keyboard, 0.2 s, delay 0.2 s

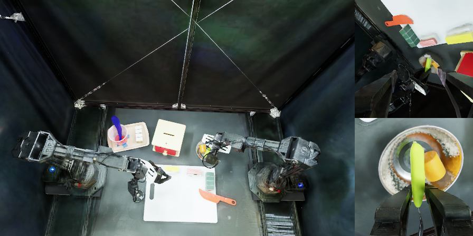R 259 1159 401, -12 98 14, -91 -16 37, 15. L 14 1002 214, 71 70 -5, -55 61 58, 61. Camera 1219, 6 90 44, 100 -7 0

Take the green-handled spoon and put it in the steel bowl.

R> x15
